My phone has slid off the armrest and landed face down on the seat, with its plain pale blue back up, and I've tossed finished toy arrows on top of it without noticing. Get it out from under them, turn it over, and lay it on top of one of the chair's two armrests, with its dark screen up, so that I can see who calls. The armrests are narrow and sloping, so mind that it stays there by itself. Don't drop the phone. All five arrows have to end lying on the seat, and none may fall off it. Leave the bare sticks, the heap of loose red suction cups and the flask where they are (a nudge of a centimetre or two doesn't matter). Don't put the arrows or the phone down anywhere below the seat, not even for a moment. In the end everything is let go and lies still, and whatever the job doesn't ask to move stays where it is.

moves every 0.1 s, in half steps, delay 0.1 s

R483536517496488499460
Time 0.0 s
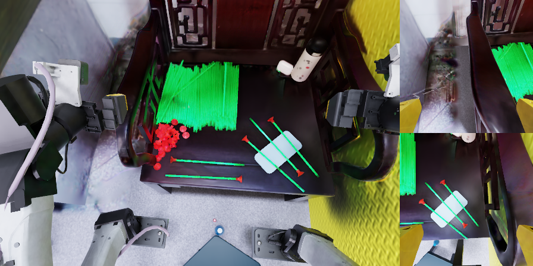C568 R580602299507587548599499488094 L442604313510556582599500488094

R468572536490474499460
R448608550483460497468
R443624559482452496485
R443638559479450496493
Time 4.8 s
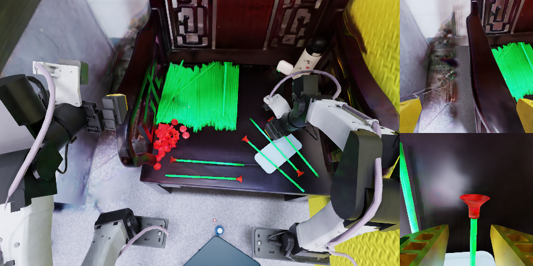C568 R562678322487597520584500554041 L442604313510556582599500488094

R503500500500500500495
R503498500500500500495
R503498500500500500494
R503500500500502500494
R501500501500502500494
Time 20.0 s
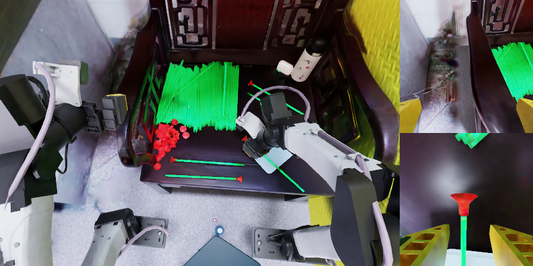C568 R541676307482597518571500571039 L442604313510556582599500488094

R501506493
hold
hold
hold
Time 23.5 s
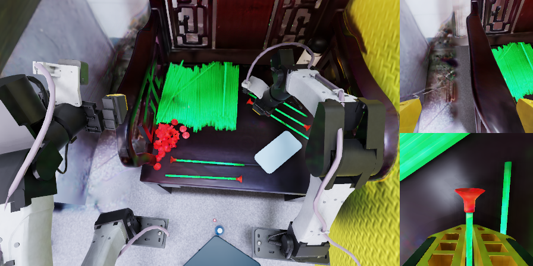C568 R548677342478596516560500580004 L442604313510556582599500488094

hold
hold
hold
R501500501500500500521
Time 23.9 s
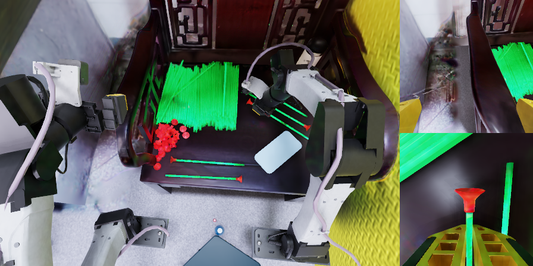C568 R548678342478596516560501580004 L442604313510556582599500488094

R501500501500500500521
R501498501500500500514
hold
hold
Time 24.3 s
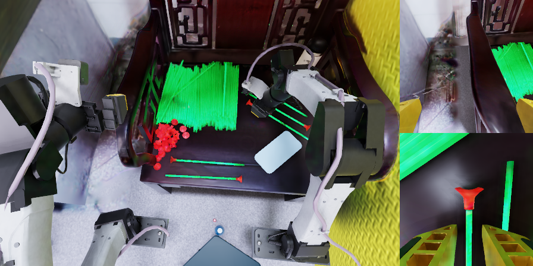C568 R548678342478596515560501580024 L442604313510556582599500488094

hold
R500460500500506500500
R500422500503512500500
R501404496508530500540
R503390500521546498540
R505408483523558497540
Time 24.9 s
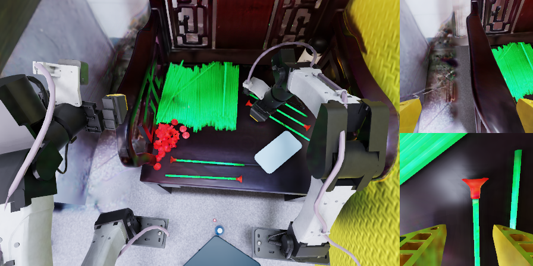C568 R549673339478597513565504576055 L442604313510556582599500488094

R509444462516566496531
R507474448508570497518
R505484443508572497500
R507478448511572497500
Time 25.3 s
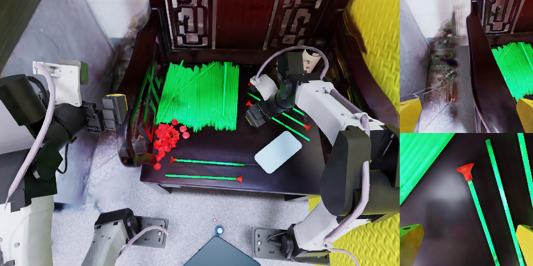C568 R550667333485595527584498554093 L442604313510556582599500488094

R511474452513574496500
R511474455514574497500
R512476453514576497500
R514476452516576496500
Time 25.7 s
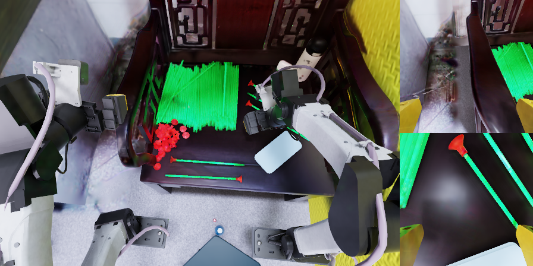C568 R550667323495594533597497524093 L442604313510556582599500488094

R515476453518576496500
R516476455518578496500
R519478455518578496500
R519478455520578494500
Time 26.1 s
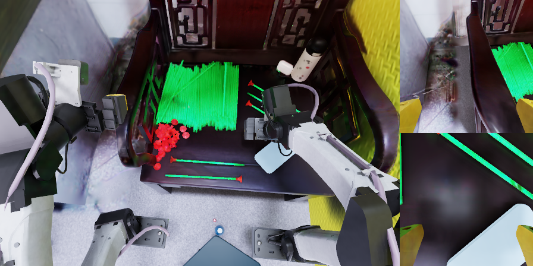C568 R551666315508593536599495491093 L442604313510556582599500488094

R521480450520578494500
R521478450521578496500
R522476452523578494500
R519476455524576493500
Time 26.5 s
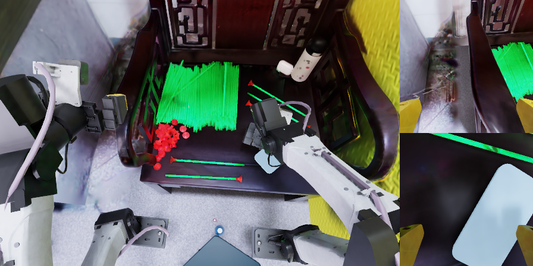C568 R552666305521592533591494458093 L442604313510556582599500488094

R519478457525574494500
R519478466525566494500
R520478474525556494500
R514478489523540494500
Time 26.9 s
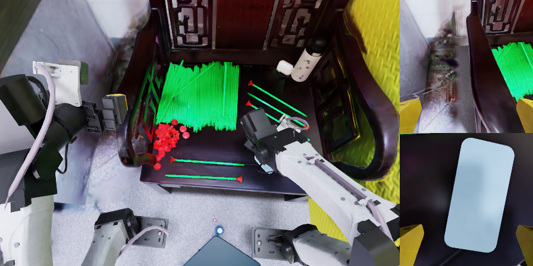C568 R553666297533590527573494432093 L442604313510556582599500488094

R511478497520524494500
R510480501517514494500
R509480503513508493500
R508480500510504493500
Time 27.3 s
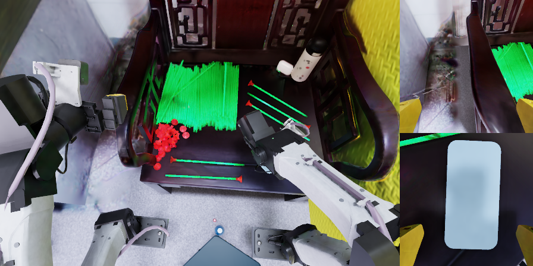C568 R553666296536589527564497423093 L442604313510556582599500488094

R507480501511504494500
R507484504511502494500
R507490501506502494500
R506498497
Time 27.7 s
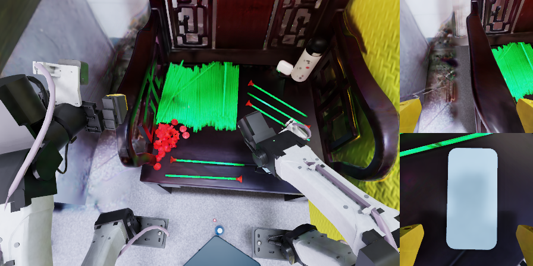C568 R554664297538587530563499422093 L442604313510556582599500488094

hold
hold
hold
hold
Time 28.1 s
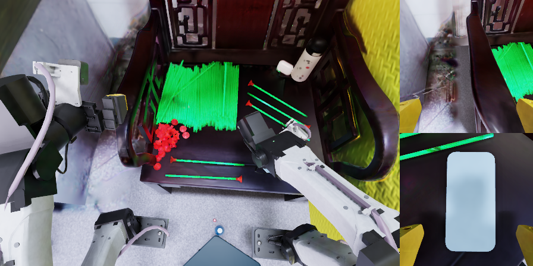C568 R555663297540586531562499422093 L442604313510556582599500488094

R521522513
R543544525499502501500
R550560524
R543570514489496497500
R528562508487492499500
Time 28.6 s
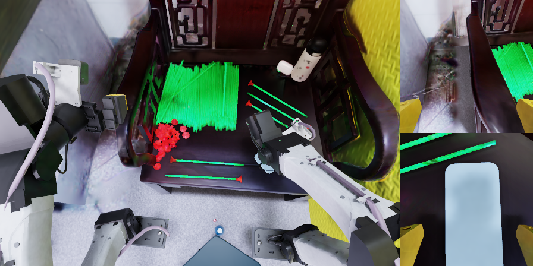C568 R560669301541585533560503420093 L442604313510556582599500488094

R521552507489492500500
R516540504490494502500
R510534501492496503500
R507524499492496503500
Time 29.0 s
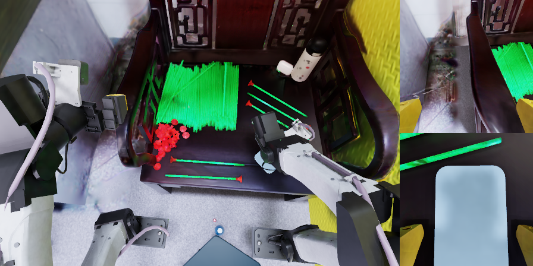C568 R563675303541585532561500421093 L442604313510556582599500488094

R504518499494496503500
R503514497494498503500
R503514497494498503500
R501512499494498503500
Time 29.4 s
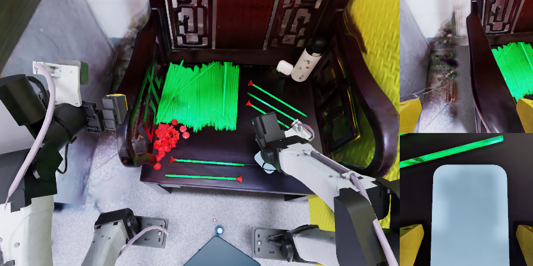C568 R563676303541585532562500421093 L442604313510556582599500488094

R503512497494498503500
R501510499
R500506500
R500504500
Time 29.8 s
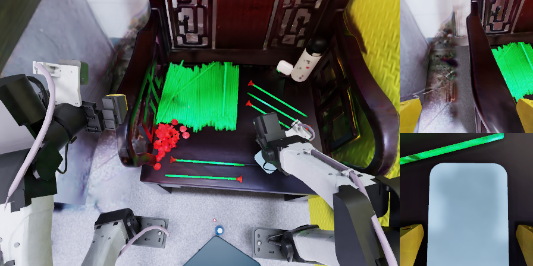C568 R564677302540586530562499422093 L442604313510556582599500488094

hold
hold
hold
hold
R500500500500500500460
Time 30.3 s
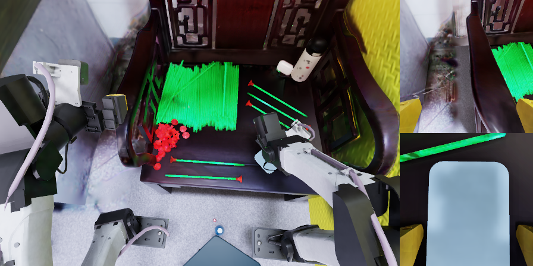C568 R564678302540587530563498422093 L442604313510556582599500488094

R500500500500500500460
R500500500500500500460
R500500500500500500460
R501500499500500500460
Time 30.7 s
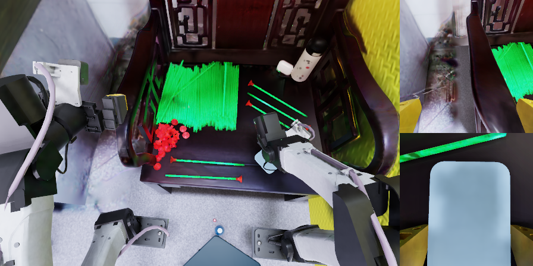C568 R564678302539587530563499422076 L442604313510556582599500488094

R497460503504496510490
R493420507512492520490
R476390527522486535490 L526494508497502486500
R458372560536480546490 L551490516494504472500
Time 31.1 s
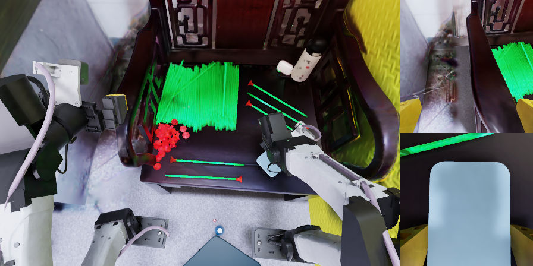C568 R564674299535590528563500423076 L443604313510556582599500488094

R444376574540474553490 L578482526488504455500
R437384573539472555490 L592474532488502444500
R431388567537470556490 L599470533488502435500
R429384570539468558490 L602470533488502432500
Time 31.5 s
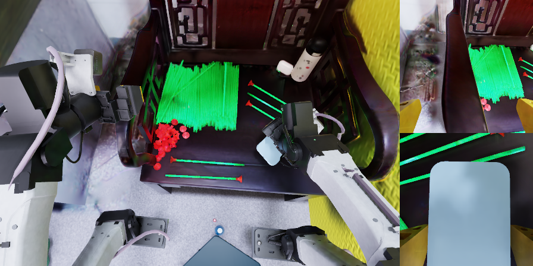C568 R559660307509590543565527429076 L454604318524558578597480485094

R427376571543468559490 L606472531485502429500
R426370570544468560490 L608474530484502431500
R424366566544468560490 L606478529481504431500
R424362563544468560490 L608484527479504430500
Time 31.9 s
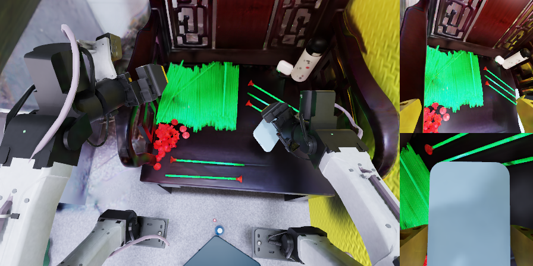C568 R552650316481581555561554442076 L470601324543551574585450485094

R426362559543466562490 L606494526477506430500
R427366555539468563490 L608510521471506430500
R426370550536466563490 L606532520465508432500
R427370546533466563490 L606538520463510435500
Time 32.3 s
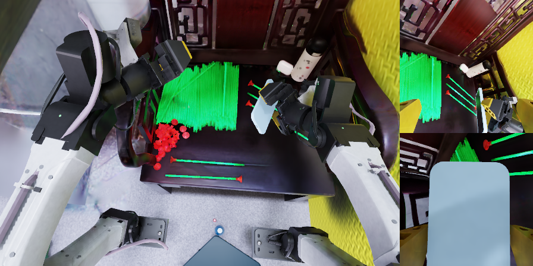C568 R544636326454560566549579463076 L487596331561534571563424482094

R428368542532466565490 L603540520463510435500
R433368537529466565490 L602542522463510435500
R434372530525466563490 L601548520460510438500
R437378525522466561490 L599554522458510440500
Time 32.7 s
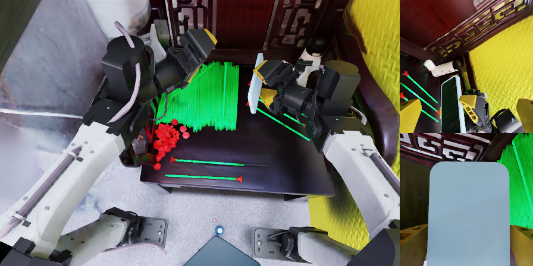C568 R536622336433529568527595486076 L504598336574515565532407485094

R445396516513468552490 L579552516461508451500
R449416509505470544490 L560550514464506462500
R459438499499476530490 L531536508473502476500
R467448493497482517490 L514526506481500487500
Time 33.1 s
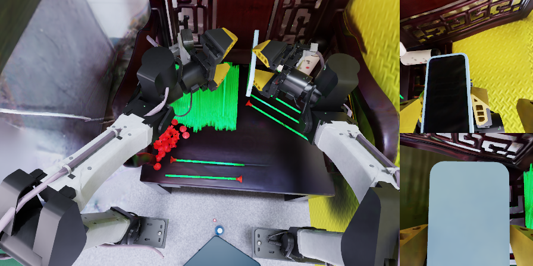C568 R531612341422504563504600498076 L517602339581503559507400496094

R476450490502486510490 L504520501489498494500
R479450493507488504490 L504520501491498497500
R479450496509490503490 L504522501493498499500
R480450497511492503490 L504522501493498501500
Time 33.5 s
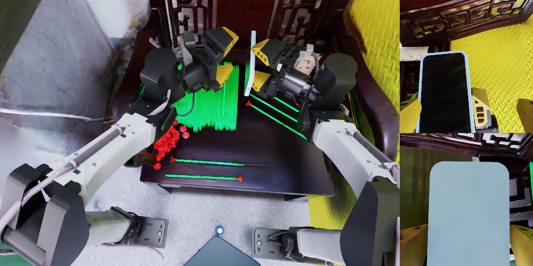C568 R529611341420503560499600494076 L518602340581502559502400499094

R484460496510494501490 L501520501
R491478494506496500490 L501512501
R496484496 L500508500
R497488497 L500506500
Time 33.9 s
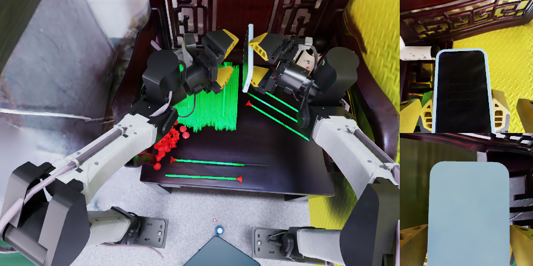C568 R527607341418500558498600497076 L518604340580503560502400502094

R500490497
R500494497
R500494497
R501492499
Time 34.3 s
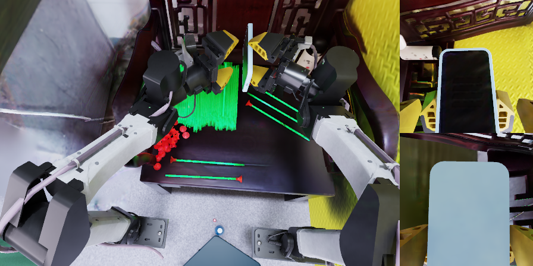C568 R527606341418500557498600497076 L518605340580504560503400502094

R500492497
R501494499
hold
hold
hold
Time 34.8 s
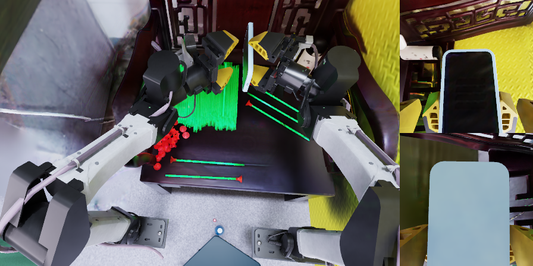C568 R527605340418500557498600498076 L519605340580504560503400503094

hold
L511498491501504499500
L522496483501506499500
L531496477501510499500
L532496476501510499500
L528496477501508499500
L527494479501508499500
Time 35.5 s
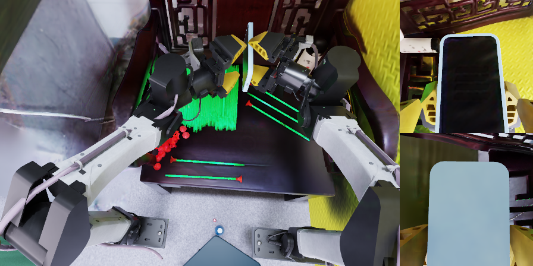C568 R527605340418500557499600498076 L523605336583504556503400503094

L521494481501506499500
L517494486501506499500
L511494491
L504494496
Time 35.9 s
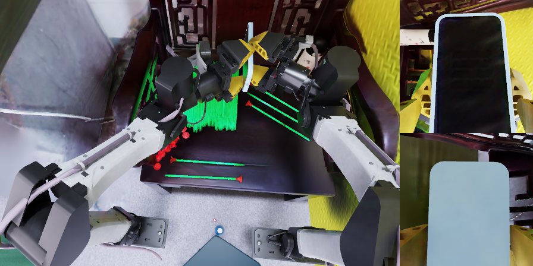C568 R527605340418500557499600498076 L527605333585504553503400502094

L503494497
L501494499
L501494499
L501494499
L501494499
L501494499
L501494499
L503494500
L500496500
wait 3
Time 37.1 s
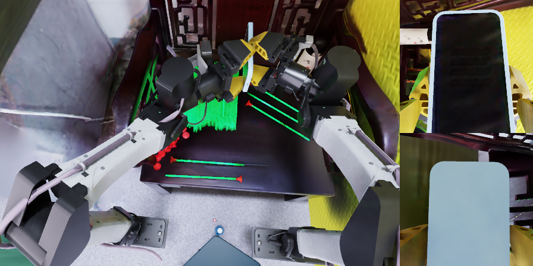C568 R527605340418500557499600498076 L527605333585504552503400502094

hold
L500498500501500499460
L501498501501500499460
L500502500500500500460
L500502500500500500460
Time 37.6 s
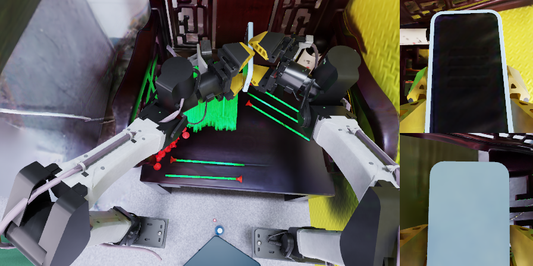C568 R527605340418500557499600498076 L527605333585503552502400501076

L500502500500500500460
R500502500499500501519
R500502500499500501519
R500502500499500501517
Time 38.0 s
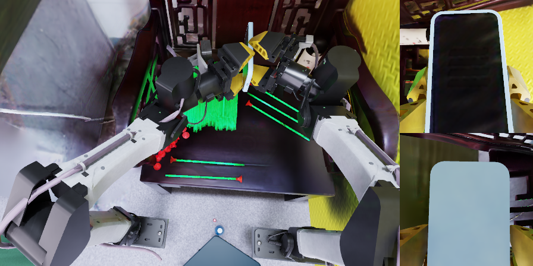C568 R527605340418499557499600499085 L527605333585503552502400502076

R500508500 L499494499
R500508500 L499494499
R500508500 L499494499
R528510480496500484500 L470496493502500516490
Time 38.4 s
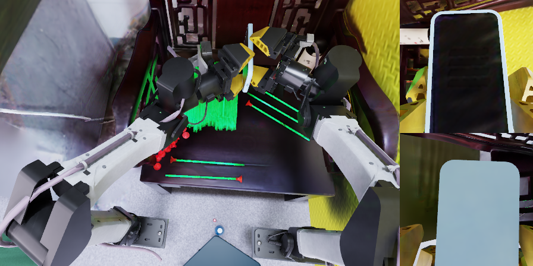C568 R527604340418499558498600500093 L527606333585503552503400502076

R555512461494500469500 L443496489505500530490
R566496450507496450500 L424478498512502542490
R566466450529492439500 L413448518527504546490
R549472456537484430500 L423422531537510548490
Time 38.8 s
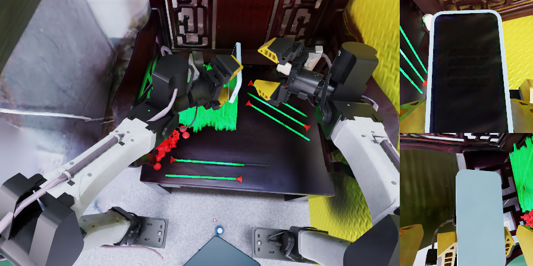C568 R535610334420522556510597477094 L519617332581529550524404517076

R543490467535482428500 L431408536544516549490
R542502477532484425500 L434412539543518550490
R545510485529488422500 L433430546540518553490
R551520488520490422500 L433452552535516556490
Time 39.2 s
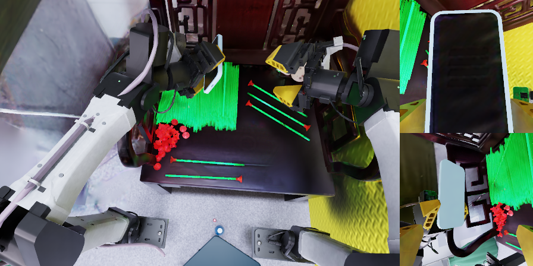C568 R541607325426544552542590484094 L506611336572549549551415512076

R554526485513492423500 L428468556530514560490
R554526485509492425500 L424470560532512562490
R555530484505494424500 L420466562532512562490
R554528482502494424500 L417466562529512565490
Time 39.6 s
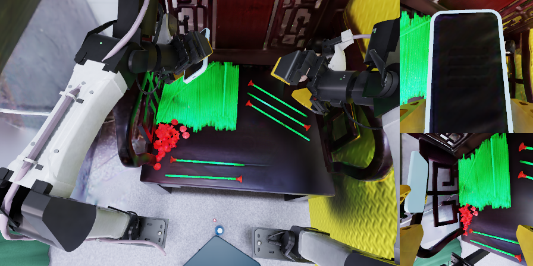C568 R548608321444565551570570488094 L495611342557568546575434505076

R549526475501492425500 L414470562526510565490
R549520473499494426500 L413474563525510566490
R552516470498494425500 L409478562523508568490
R552514473496496429500 L400480562521508568490
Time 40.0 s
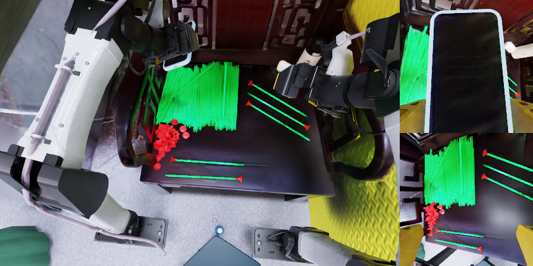C568 R554611316468581549590542489094 L484610349536580547592460497076

R553516471495496431500 L392484559519506569490
R548514477495498439500 L373496555516504558490
R541514478495498448500 L358508551515502548490
R530516484494498463500 L377524537510502532490
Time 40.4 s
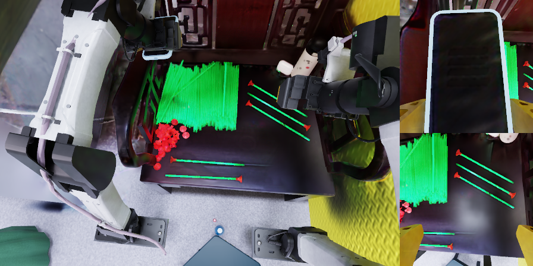C568 R560611312493587549599513491094 L469612357514585551599488493076

R521520487491498477500 L408544522506504523490
R513524490490498487500 L455550500499506513490
R506524491490498490500 L482526490501506507490
R503522491490498493500 L491496492507504504490
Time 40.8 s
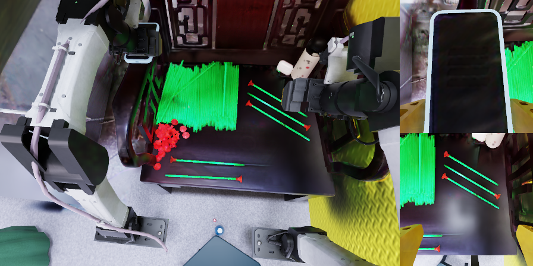C568 R562611312502587549599503490094 L456622363505585552600498493076

R503524491491498494500 L493490487506502503490
R500522494493498496500 L493492487
R499516496494498497500 L496496487
R499506499 L494496486
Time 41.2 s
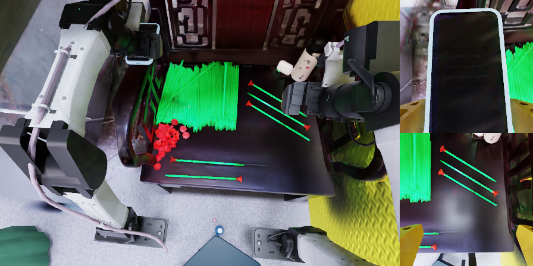C568 R563613311504588547600500491094 L456623363505584554600499492076

R500504500 L494496486
L494496486
L494496486
L493496487
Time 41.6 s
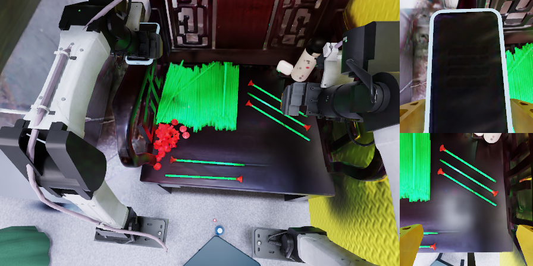C568 R563613311504588546600500491094 L456623363506584555600499492076

L496498487
L496498490
L496498493
L496498496
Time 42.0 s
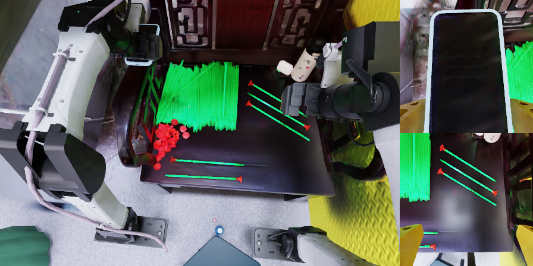C568 R563613310504589546600500491094 L456623362505584554600499491076

L497498497
L496496499
L497498500
hold
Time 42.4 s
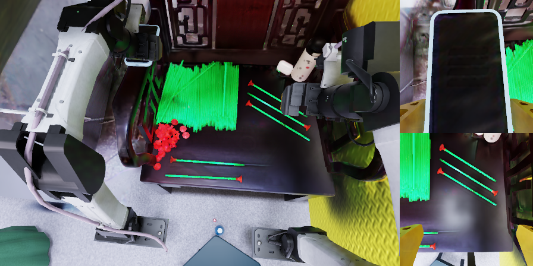C568 R563613310504589546600500491094 L456623361505584554600500491076

L499498501
L499498501
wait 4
L499498501500500500518
L499498501501500501518
L499496501503500500516
